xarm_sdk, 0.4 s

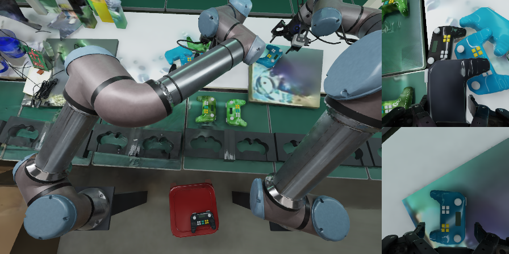R 728 -431 119, 10 11 -99, -61 -78 -15, 88. L 620 -78 82, -11 28 -95, 96 -20 -17, 72. Camera 85 0 757, 33 0 -94, 0 -100 0
right.set_servo_cartesian([728.2, -431.2, 118.8, -171.2, -0.6, -38.1])
right.set_gripper_position(850)
left.set_servo_cartesian([619.7, -78.5, 81.8, -169.7, -14.4, 75.5])
left.set_gripper_position(699)

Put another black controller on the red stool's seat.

right.set_servo_cartesian([728.8, -431.4, 121.3, -171.2, -0.7, -38.1])
right.set_gripper_position(848)
left.set_servo_cartesian([619.9, -78.7, 87.2, -170.0, -14.2, 75.6])
left.set_gripper_position(305)
